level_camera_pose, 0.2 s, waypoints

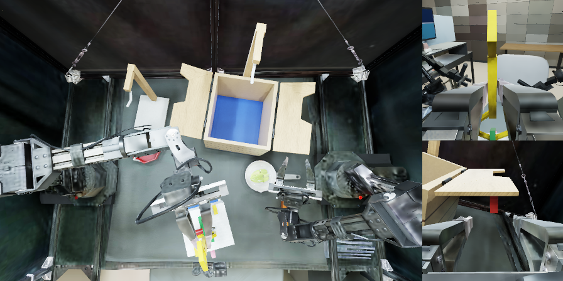R 258 705 55, 17 3 99, 93 -34 -15, 50. L -22 463 -124, 27 2 -96, -96 1 -27, 9. Camera 881, -2 98 17, 100 2 0
R564676264517503599593466485050 L494616219527502404404501473009

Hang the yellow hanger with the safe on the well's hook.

R565676265517501599592465485050 L502607228543500410410503457000
